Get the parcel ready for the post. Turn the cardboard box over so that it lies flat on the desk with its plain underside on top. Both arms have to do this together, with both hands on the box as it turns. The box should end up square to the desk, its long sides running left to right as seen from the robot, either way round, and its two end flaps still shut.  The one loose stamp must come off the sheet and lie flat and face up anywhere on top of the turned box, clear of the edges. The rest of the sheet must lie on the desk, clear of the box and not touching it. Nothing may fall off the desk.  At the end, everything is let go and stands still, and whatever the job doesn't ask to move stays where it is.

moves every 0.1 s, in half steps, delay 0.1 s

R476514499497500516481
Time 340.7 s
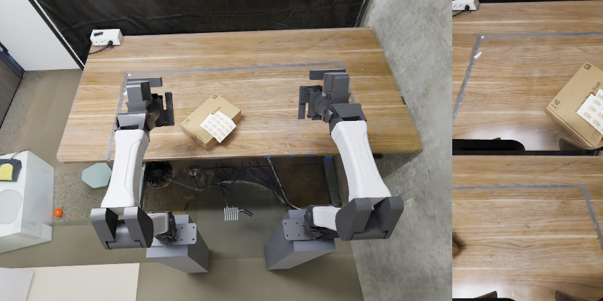C562 R563685390498566575600499503072 L436685383496568573600500505074

R452528497494500530481
R432542494492500544491
R417560487485498551509
R411572479481496555500
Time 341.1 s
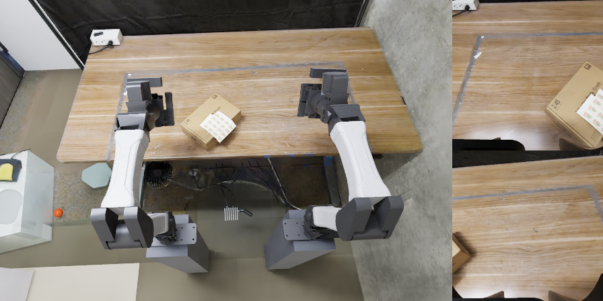C562 R557685391492564577599511502055 L436685383496568573600500505074

R409572477481496555500
R409570477479496557500
R409568473477498557500
R409568473477498557500
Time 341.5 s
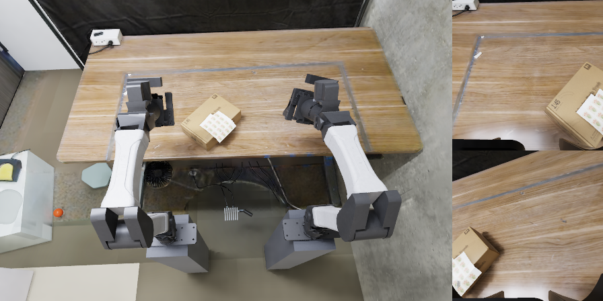C562 R545692391475561575594535503055 L436685383496568573600500505074

R411572471475496557500
R412574469473496557500
R414576469471496556500
R414582467469496556500
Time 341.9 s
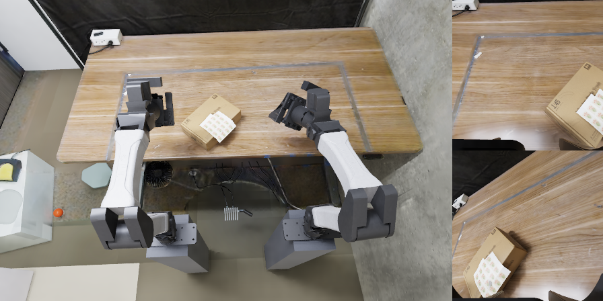C562 R533697392458552574581559505055 L436685383496568573600500505074

R416586465465496554500
R418588463463496554500
R420586464463496554500
R424586464463496552500
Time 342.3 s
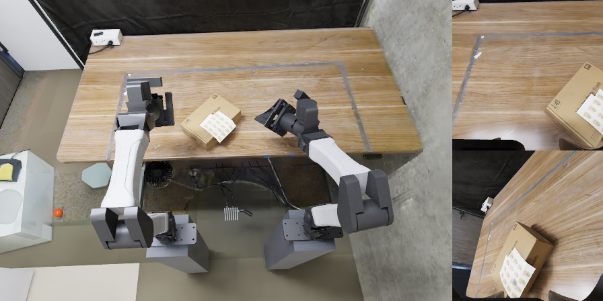C562 R519702392443540572561579506055 L436685383496568573600500505074

R428588464461496550500
R452576465462496536500
R460574470462496532500
R463562480468496530500
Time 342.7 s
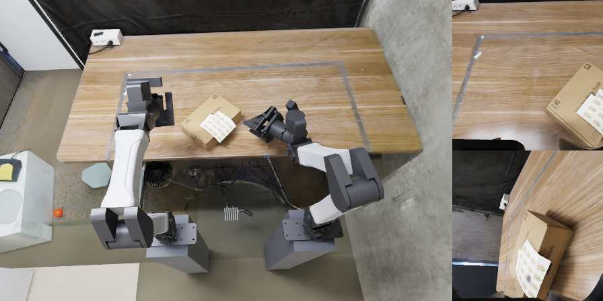C562 R509708391433529569541591502055 L436685383496568573600500505074

R461564482470496528500
R475566475469496518500
R481560475471496516500
R483552479475496515500
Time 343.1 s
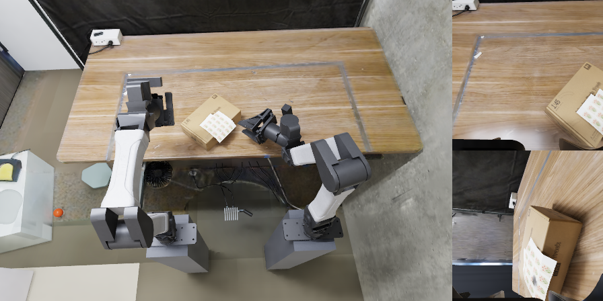C562 R504711393429521567528596499055 L436685383496568573600500505074

R481554479475496515500
R481554477475496513500
R483550479477496511500
R485550481479496511500
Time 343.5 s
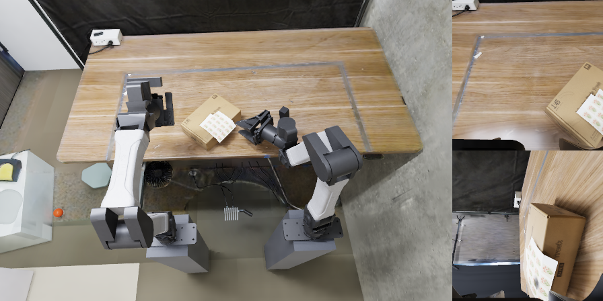C562 R501713393427517566519598496055 L436685383496568573600500505074

R485550483479496511500
R489546481480496507500
R493540482482496503500
R495530484486496501500
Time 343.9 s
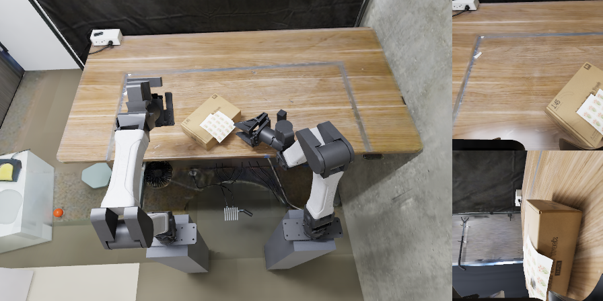C562 R499715393426515566514599493055 L436685383496568573600500505074

R497530484486496499500
R497532484486496499500
R497530484488496499500
R497528484488496499500
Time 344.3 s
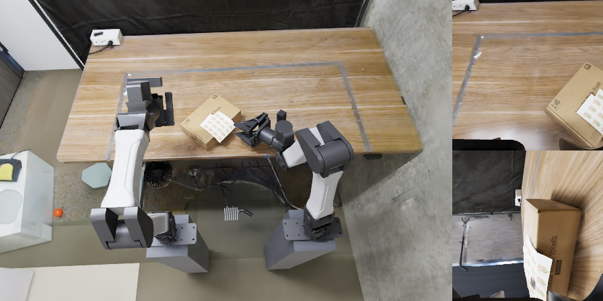C562 R499716393426516565514599492055 L436685383496568573600500505074

R499520486492498500500
R501514490
R502512492
R502506496
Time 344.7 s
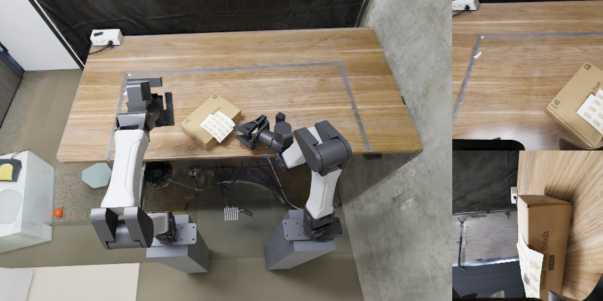C562 R498718391425518564514598488055 L436685383496568573600500505074

hold
hold
hold
R485502509
R475504515
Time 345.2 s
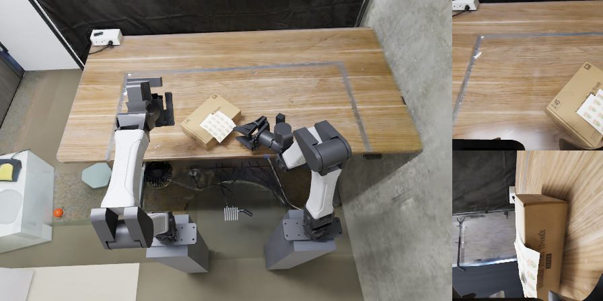C562 R498719391425519563514598487055 L436685383496568573600500505074

R473502519
R476490533506504500500
R480484539506506502500
R482488539506506500500
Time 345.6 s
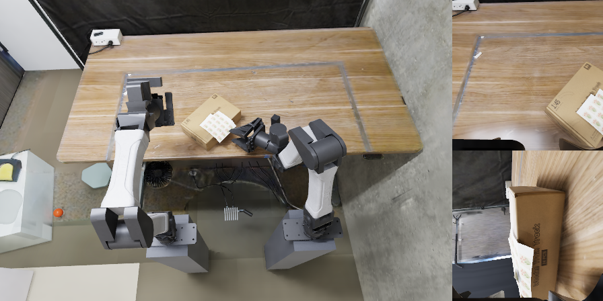C562 R494721390423520561515598486055 L436685383496568573600500505074

R486492531504506500500
R488492529504506500500
R486490529504506500500
R484490533504506500500
